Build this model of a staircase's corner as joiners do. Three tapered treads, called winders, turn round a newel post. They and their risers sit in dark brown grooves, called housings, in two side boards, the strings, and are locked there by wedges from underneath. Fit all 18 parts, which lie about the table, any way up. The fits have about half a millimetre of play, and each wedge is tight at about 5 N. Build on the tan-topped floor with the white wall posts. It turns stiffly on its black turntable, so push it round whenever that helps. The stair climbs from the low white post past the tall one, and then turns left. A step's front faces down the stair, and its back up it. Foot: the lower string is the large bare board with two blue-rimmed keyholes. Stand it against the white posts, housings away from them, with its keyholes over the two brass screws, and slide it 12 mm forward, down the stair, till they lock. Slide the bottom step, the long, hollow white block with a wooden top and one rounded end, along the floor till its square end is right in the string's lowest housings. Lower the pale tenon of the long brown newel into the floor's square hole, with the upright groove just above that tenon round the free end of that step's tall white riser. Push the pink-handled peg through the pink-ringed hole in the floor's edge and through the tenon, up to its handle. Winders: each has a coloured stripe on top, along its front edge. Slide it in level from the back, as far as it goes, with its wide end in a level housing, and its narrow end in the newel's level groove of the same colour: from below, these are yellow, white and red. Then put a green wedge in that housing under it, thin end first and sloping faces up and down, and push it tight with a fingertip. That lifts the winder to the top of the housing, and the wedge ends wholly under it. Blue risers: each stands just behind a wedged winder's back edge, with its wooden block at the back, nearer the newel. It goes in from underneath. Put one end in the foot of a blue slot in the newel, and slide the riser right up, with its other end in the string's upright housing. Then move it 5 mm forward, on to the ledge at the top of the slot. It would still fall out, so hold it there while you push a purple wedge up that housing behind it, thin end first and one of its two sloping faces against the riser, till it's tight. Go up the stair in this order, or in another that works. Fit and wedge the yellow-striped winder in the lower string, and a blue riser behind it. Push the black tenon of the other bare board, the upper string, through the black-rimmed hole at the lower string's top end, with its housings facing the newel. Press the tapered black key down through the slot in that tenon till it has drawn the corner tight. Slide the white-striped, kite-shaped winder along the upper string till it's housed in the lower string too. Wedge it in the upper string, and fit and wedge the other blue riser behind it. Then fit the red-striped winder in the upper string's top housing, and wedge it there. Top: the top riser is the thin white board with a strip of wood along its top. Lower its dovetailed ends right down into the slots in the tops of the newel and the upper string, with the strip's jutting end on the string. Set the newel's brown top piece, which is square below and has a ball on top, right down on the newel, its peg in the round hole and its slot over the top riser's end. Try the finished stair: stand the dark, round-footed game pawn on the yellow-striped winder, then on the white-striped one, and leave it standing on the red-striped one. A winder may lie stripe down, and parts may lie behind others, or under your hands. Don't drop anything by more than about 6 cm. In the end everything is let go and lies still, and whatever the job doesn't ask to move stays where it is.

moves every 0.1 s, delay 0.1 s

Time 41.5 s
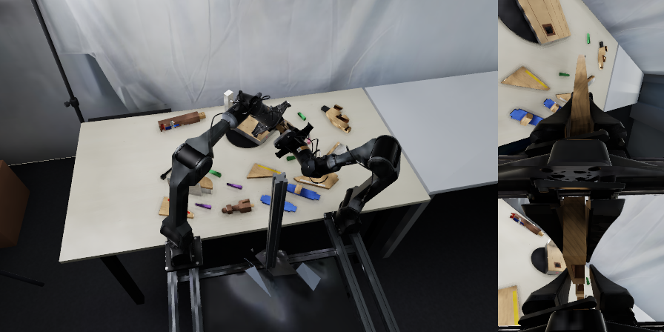C552 R533731474467510594570435531030 L528724472552576540571436529018

R511520501492504500500 L498430517522503489490
R510521501491503500500 L498433515520502489490
R506523500489501502500 L490436524523505493490
R502525499486499504500 L481437534526507497490
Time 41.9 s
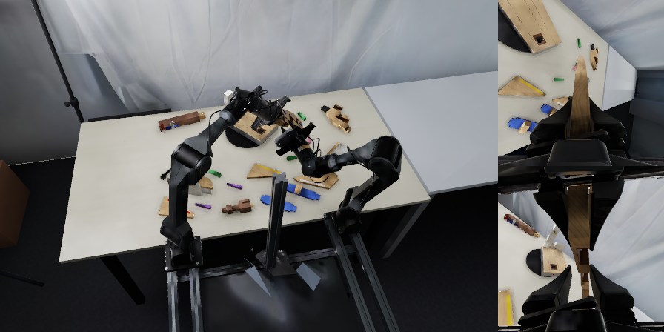C552 R534729475470507595571435527030 L528720475555572542572434520018

R501527499486498504500 L482441531524505497490
R496523497484495507500 L478445531524506499490
R496514498484494512500 L475456529523508504490
R498514499485495511500 L481464521519507504490
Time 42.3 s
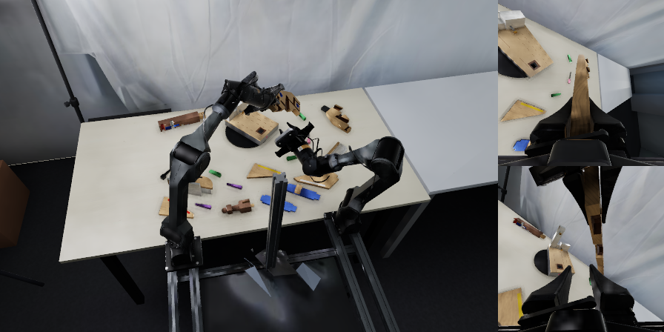C552 R532730474463512592573443537030 L521710487558564551574433499018

R497511498484494512500 L476467522519507505490
R497509496482493513500 L471465523520508507490
R498510497484495510500 L477466516517507505490
R499508494483495510500 L473464518518507506490
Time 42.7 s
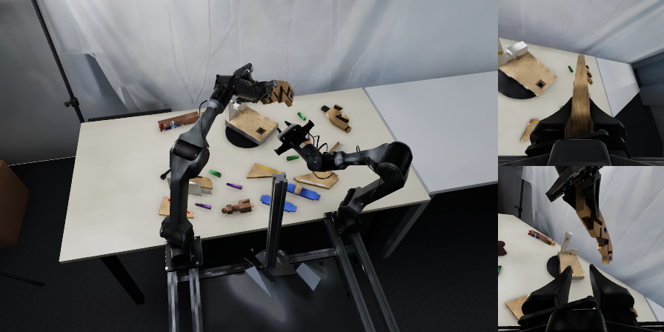C552 R529728473453515587576456548030 L514708496556562555580442484018

R500504493482494511500 L470464520520508508490
R501506494483495509500 L478465513518507506490
R504507491481495508500 L473465515519507507490
R508507488478495507500 L468464517520508509490
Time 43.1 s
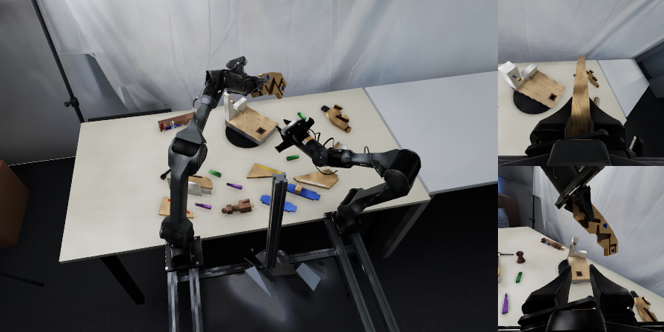C552 R528724471446517582576467557030 L507707502555561557583451472018

R508509490480497506500 L476466511517507506490
R517512489478500503500 L471468512518507508490
R527513488476503502500 L468471514519508510490
R533514487476507500500 L468483514518509511490
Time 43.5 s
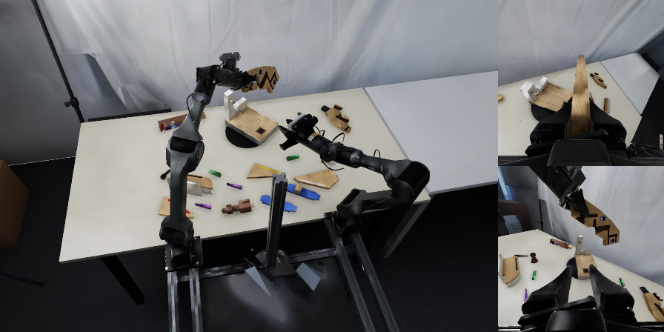C552 R533720468442526577575480563030 L498706509554559560584467458018

R535516487477510500500 L469494513516509510490
R533519490479512499500 L474499509514507508490
R536520493481514498500 L477504508513506507490
R537519495482515498500 L477506507512506507490
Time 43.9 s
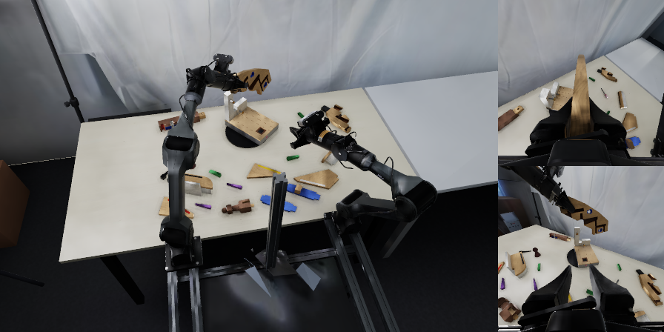C552 R542720464447537577579488560030 L489715513553561559582481447018

R537519494483516498500 L476504506513506507490
R527518494485513499500 L481491504512503504490
R524517495487512500500 L482490503512502503490
R522516495488511500500 L484489502511501502490
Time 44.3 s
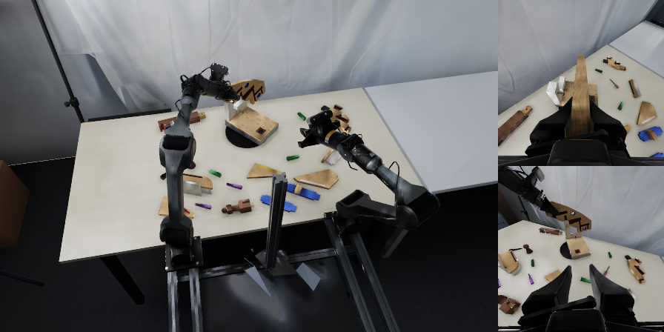C552 R550720462457544579585490552030 L483725514552564557580489441018

R521516495488511501500 L485489501511502503490
R520516496489510501500 L485487501510501502490
R518516496489509501500 L487483501510500501490
R513515497490508501500 L491476501509500500490
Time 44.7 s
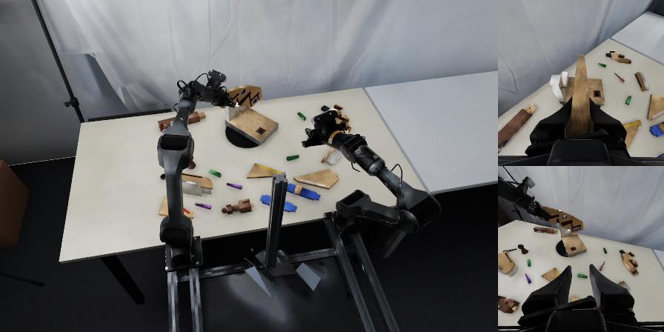C552 R554720461461545580588491547030 L479732514551565557578494437018

R509516497490506501500 L493474501509499499490
R507516497491505502500 L494474501509499499490
R506516497491505501500 L495477501508499499490
R506516497491504501500 L495477501508498499490
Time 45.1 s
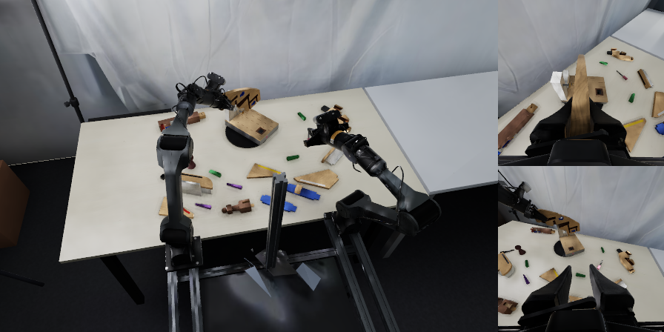C552 R556719461463545581588491546030 L478735514551565557577496436018

R506517498491505502500 L495477501508498498490
R506516497491504502500 L494477502508498498490
R505516497490505502500 L495474502508499498490
R505516497491505502500 L495471502508499498490
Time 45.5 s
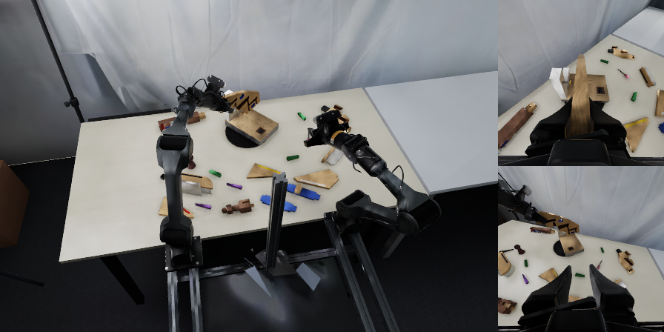C552 R556719461463545581588490546030 L478738514551564557577496436018

R505516497491505502500 L496470502507498498490
R506517498491505502500 L496470501507498498490
R506517498491504501500 L496471501507498498490
R506517498491504501500 L496471501507498499490
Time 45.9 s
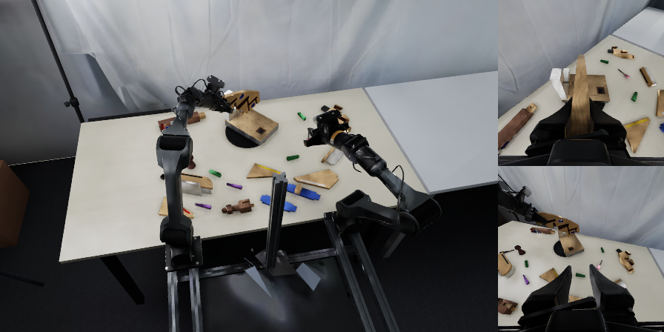C552 R556719461463545581589490545030 L477738514551564558577496436018

R505517497491504502500 L496470501507498498490
R505517497491505502500 L497469501507498498490
R505517498491505502500 L497469501507498499490
R506517498491505502500 L497469501507498498490
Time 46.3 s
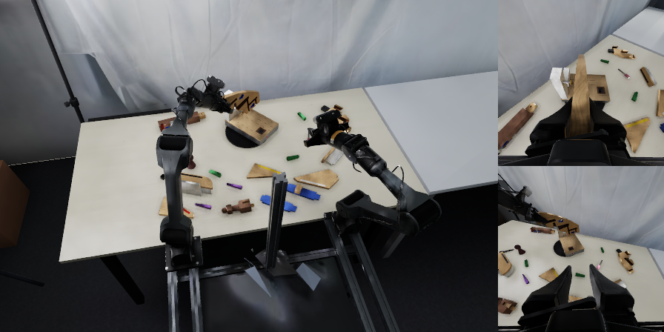C552 R556719461463545581589490546030 L477738514551564558577496436018

R506517498491504502500 L496469501507498498490
R506517497491504502500 L496469501507498498490
R505517497491504502500 L497469501507499498490
R505517497491505502500 L497469501507499499490
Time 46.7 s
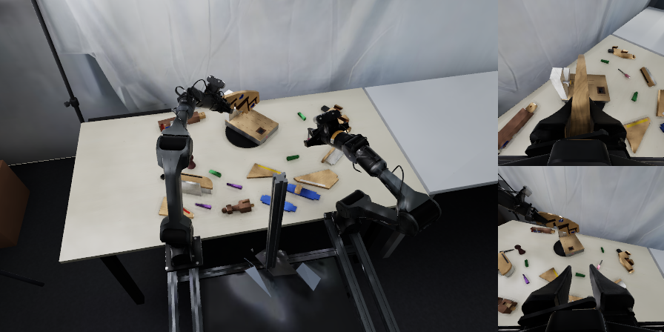C552 R556719461463545581588491546030 L477738514551564558577496436018

R505517498491505502500 L497469501507498499490
R506517498491505502500 L497469501507498498490
R506517498491504501500 L496469501507498498490
R505517497491504502500 L496469501507498498490
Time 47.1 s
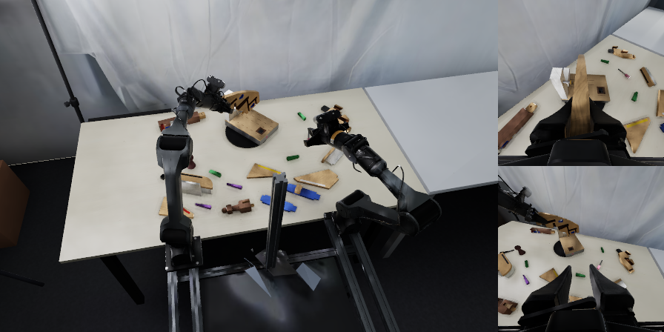C552 R556719461463545581589490545030 L477738514551564558577496436018

R505517497491504502500 L497469501507499499490
R505517497491505502500 L497469501507499499490
R505517498491505502500 L497469501507499498490
R506517498491505502500 L497469501507499498490
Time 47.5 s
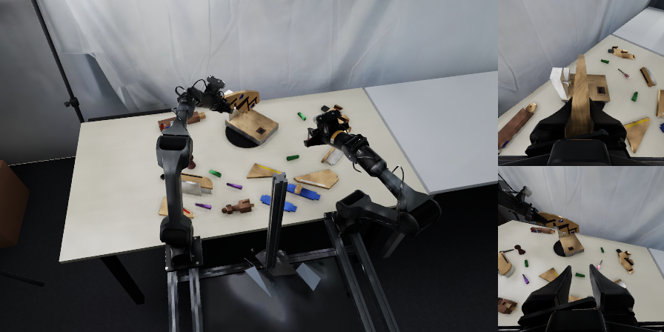C552 R556719461463545581589491545030 L477738514551564558577496436018

R506517498491504502500 L497469501507499499490
R505517497491504502500 L497469501507498498490
R505517497491504502500 L497469501507498498490
R505517498491505502500 L497469501507499499490
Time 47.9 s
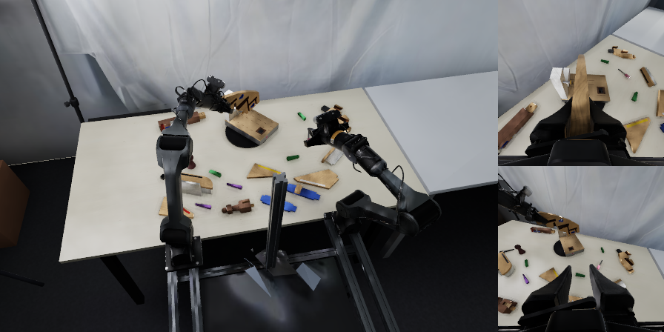C552 R556719461463545581588490546030 L477738514551564558577496436018

R505517498491505502500 L497469501507499499490
R505517498491505502500 L497469501507498498490
R505517498491504501500 L497469501507499498490
R506517498491504501500 L496469501507499499490
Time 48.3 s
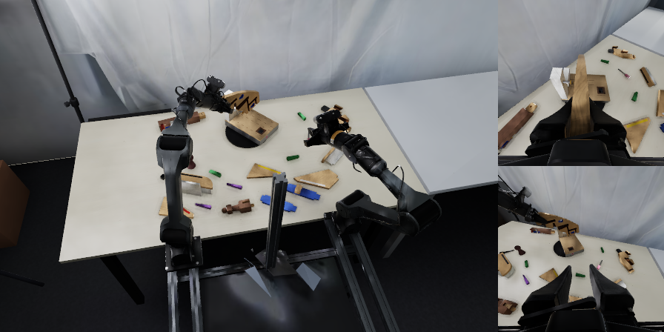C552 R556719461463545581589491545030 L477738514551564558577496436018

R506517497491504501500 L497469501507499499490
R505517497491504502500 L497469501507498498490
R505517497491505502500 L497469501507499498490
R505517498491505502500 L497469501507499499490
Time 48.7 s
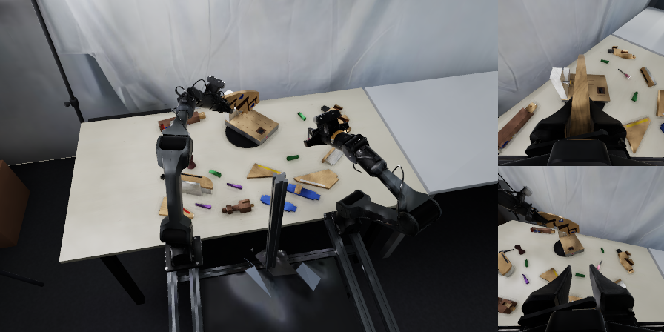C552 R556719461463545581588490546030 L477738514551564558577496436018

R506517498490505502500 L497469501507499499490
R506517498491504502500 L497469501507498498490
R505517497491504502500 L497469501507499498490
R505517497491504502500 L497469501507499499490
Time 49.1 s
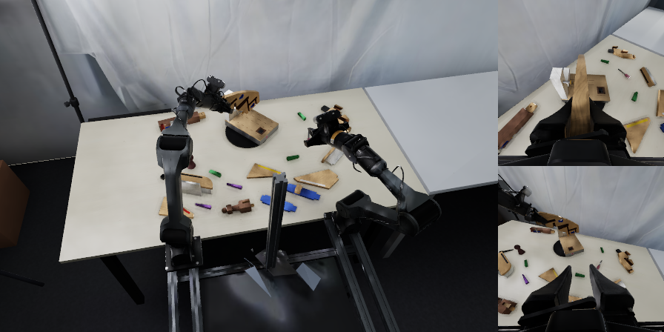C552 R556719461463545581588490546030 L477738514551564558577496436018

R505517497491505502500 L497469501507499499490
R505517497491504502500 L497469501507498498490
R506517498491505502500 L497469501507499498490
R505517498491504501500 L497469501507499498490
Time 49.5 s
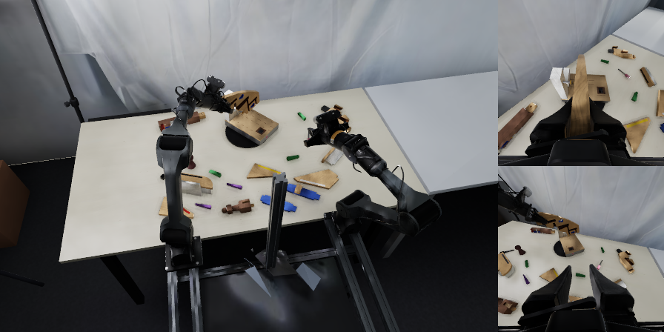C552 R556719461463545581588490546030 L477738514551564558577496436018

R505517497491504502500 L497469501507499499490
R505517497491504502500 L497469501507498498490
R505517498491505502500 L497469501507498498490
R505517498491505502500 L497469501507499499490
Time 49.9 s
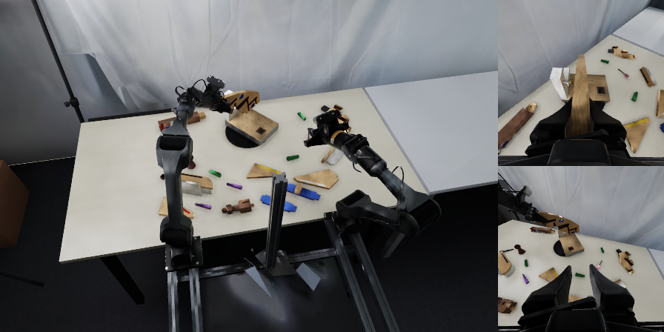C552 R556719461463545581588490546030 L477738514551564558577496436018

R505517498490505502500 L497469501507499499490
R506517498491504502500 L497469501507499498490
R506517497491504502500 L497469501507499498490
R505517497491504502500 L497469501507499499490
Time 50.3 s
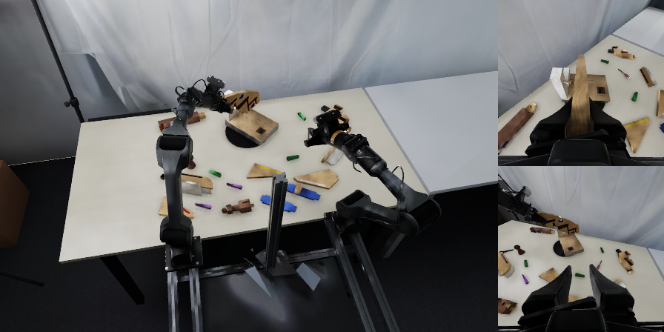C552 R556719461463545581588490546030 L477738514551564558577496436018

R504517497491504502500 L497469501507498498490
R505517498491505502500 L497469501507498498490
R505517498491505502500 L497469501507499499490
R505517498491505502500 L497469501507499499490
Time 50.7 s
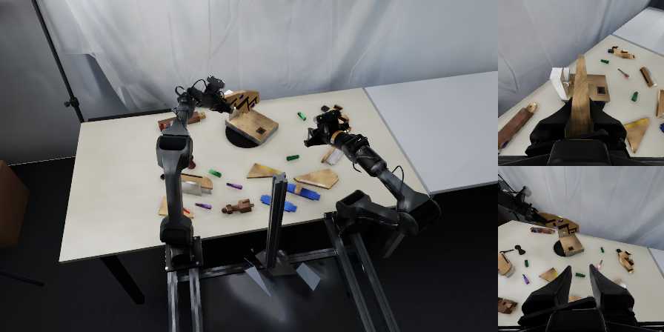C552 R556719461463545581589491545030 L477738514551564558577496436018

R505517498491504501500 L497469501507499498490
R505517498491504501500 L497469501507499498490
R505517498491504501500 L497469501507499499490
R505517497491504502500 L497469501507498498490
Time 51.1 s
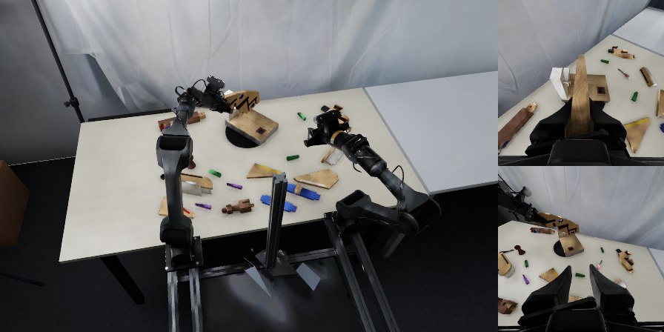C552 R556719461463545581589491545030 L477738514551564558577496436018

R505517497491504502500 L497469501507498498490
R505517497491504502500 L497469501507499499490
R505517498491505502500 L497469501507499499490
R505517498491505502500 L497469501507499498490
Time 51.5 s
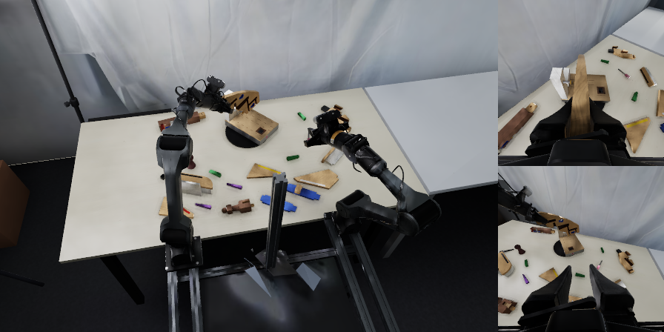C552 R556719461463545581588490546030 L477738514551564558577496436018

R505517498490505502500 L497469501507499498490
R505517498491504502500 L497469501507499499490
R505517498491504502500 L497469501507498498490
R505517497491504502500 L497469501507498498490
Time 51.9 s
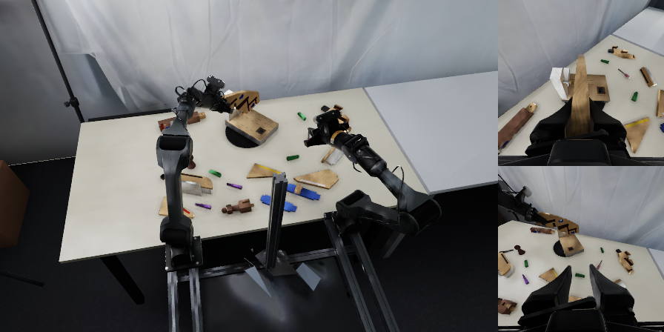C552 R556719461463545581588490546030 L477738514551564558577496436018

R505517497491505502500 L497469501507499499490
R505517498491505502500 L497469501507499499490
R506517498491505502500 L497469501507499498490
R506518498491504501500 L497469501507498498490
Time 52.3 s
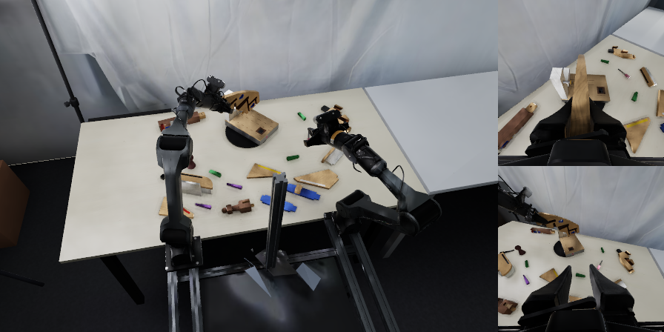C552 R556719461463545581589491545030 L477738514551564558577496436018

R505518498491504501500 L497469501507499499490
R505518497491504502500 L497469501507499498490
R505517497490505502500 L497469501507499498490
R505517498490505502500 L497469501507499499490
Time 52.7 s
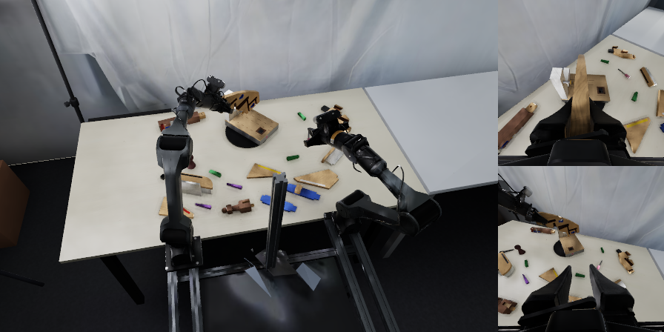C552 R556719461463545581588490546030 L477738514551564558577496436018

R505518498490505502500 L495473500506498500490
R506517498491504502500 L493476499505498501490
R506517498491504502500 L491481498503498504490
R505517497491504502500 L489484497502498505490
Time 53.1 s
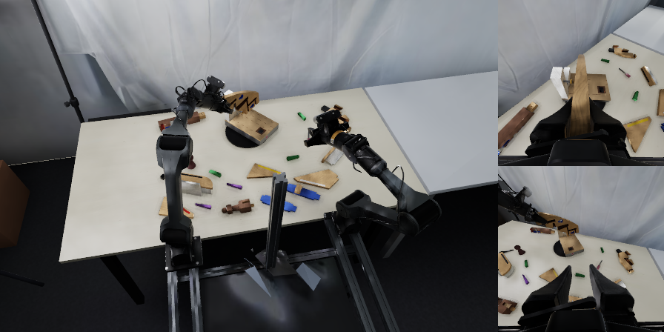C552 R556719461463545581589490546030 L476739514549566557577498437018

R504517497491504502500 L491482497502499503490
R504517498491504502500 L492482498503499502490
R505517498491505502500 L494482499503499501490
R505517498491505502500 L493482500503499501490
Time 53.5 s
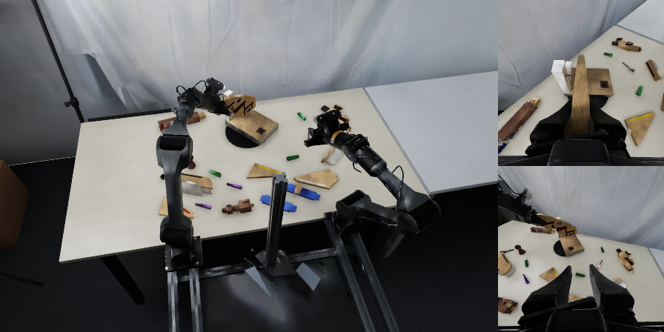C552 R556719461463546581589491546030 L475741513546569556578500437018

R505517498491505502500 L493483500503499501490
R505517498491504501500 L492483502503499501490
R505517498491504501500 L491482504504499500490
R505517498491504501500 L492480504505499499490
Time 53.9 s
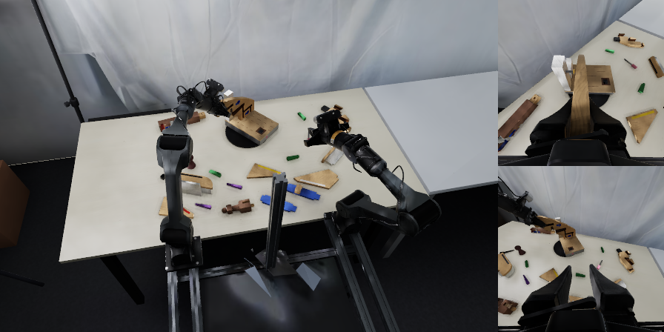C552 R556719461463545581589491545030 L473744513544572554577500437018

R505517497491504502500 L494477503505499499490
R505517497491504502500 L496474503506500499490
R505517497491504502500 L497474503506500499490
R505517498491505502500 L497473502506500499490
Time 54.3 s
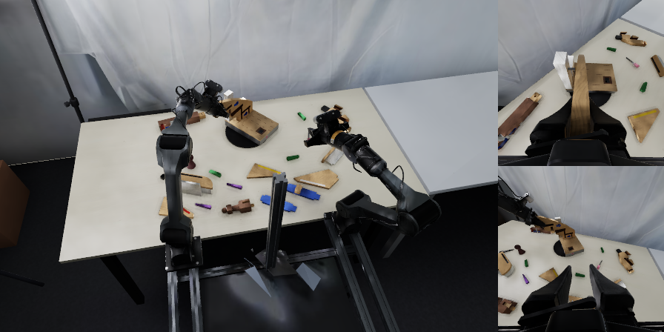C552 R556719461463545581588490546030 L472744513544572554578500437018

R505517498491505502500 L498473502506500499490
R505517498491505502500 L498473502506500499490
R505517498491504502500 L498473502506500499490
R505517498491504502500 L498473502506499499490
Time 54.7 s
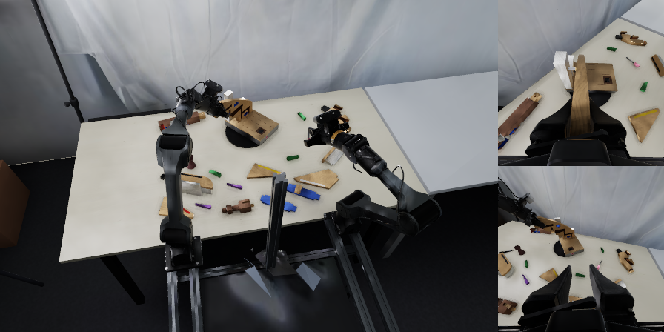C552 R556719461463545581589491545030 L472745513544572554578500437018

R505518497491504501500 L498473502506500499490
R505517497491504502500 L498475502505499499490
R505517498491504502500 L498475502505499499490
R505517498491504502500 L498476502505499499490
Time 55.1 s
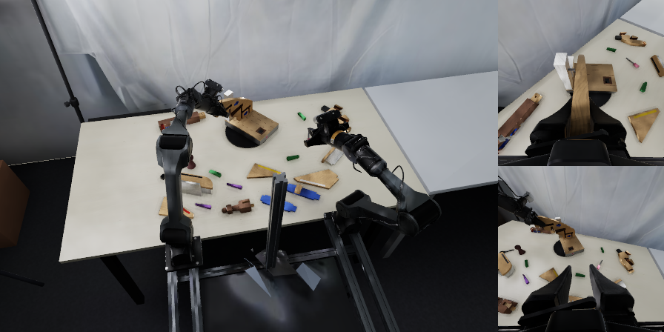C552 R556719461463545581588490546030 L472744513544572554578500437018

R505517498491505502500 L497477501505499499490
R505517498491505502500 L497478501505499499490
R505517498491505502500 L497478501505499499490
R505517498491504502500 L497478501505499499490
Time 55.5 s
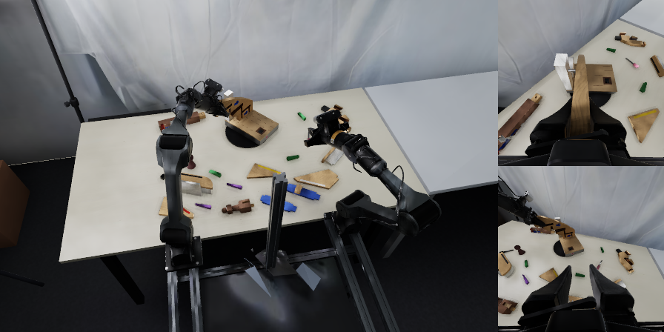C552 R556719461463545581589491545030 L472743513544572554577500437018

R505517498491504502500 L497478501505499499490
R505517497491504501500 L497478501505499499490
R504517497491504502500 L497481502504499499490
R505517498491505502500 L498487502503499499490
